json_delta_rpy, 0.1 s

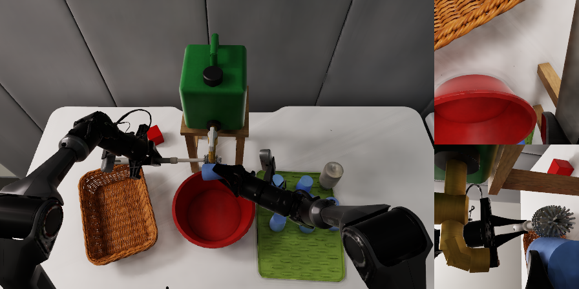R 358 1 192, 50 84 -18, -1 -20 -98, 37. L 405 179 159, 14 -41 -90, 98 -3 17, 14. Camera -6 -23 896, 54 4 -84, 5 -100 -2

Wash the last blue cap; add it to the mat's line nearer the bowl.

{"right": {"grip": 0.00}, "left": {"position": {"x": -0.9, "y": -13.7, "z": 2.8}, "grip": 0.00}}
